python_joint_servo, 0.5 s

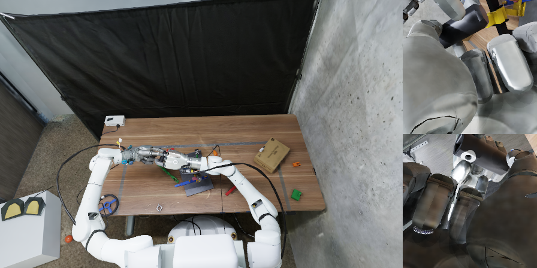R joints -24 -21 -36 -107 -82 41 -3, 483 200 319, 58 57 -58, 3 -73 -69, 37, tips -44 -142 232, -41 -188 234, -13 -144 130, 6 -146 130, 25 -150 123. L joints 25 63 18 -94 -52 48 -58, 513 192 333, -35 -94 -2, 56 -19 -81, 21, tips -34 147 234, -35 177 234, -12 143 138, 9 144 134, 28 149 125. Camera -86 2 1391, 56 -1 -83, -4 -100 -2
right.servo_j([-0.412, -0.364, -0.628, -1.869, -1.432, 0.723, -0.053])
right.gripper.move(0.037)
right.move_thumb(-0.044, -0.142, 0.232)
right.move_index(-0.041, -0.188, 0.234)
right.move_middle(-0.013, -0.144, 0.130)
right.move_ring(0.006, -0.146, 0.130)
right.move_little(0.025, -0.150, 0.123)
left.servo_j([0.430, 1.100, 0.306, -1.645, -0.903, 0.833, -1.007])
left.gripper.move(0.021)
left.move_thumb(-0.034, 0.147, 0.234)
left.move_index(-0.035, 0.177, 0.234)
left.move_middle(-0.012, 0.143, 0.138)
left.move_ring(0.009, 0.144, 0.134)
left.move_little(0.028, 0.149, 0.125)

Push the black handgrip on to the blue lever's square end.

right.servo_j([-0.401, -0.352, -0.643, -1.834, -1.460, 0.715, -0.082])
right.gripper.move(0.039)
right.move_thumb(-0.043, -0.142, 0.232)
right.move_index(-0.041, -0.187, 0.234)
left.gripper.move(0.000)
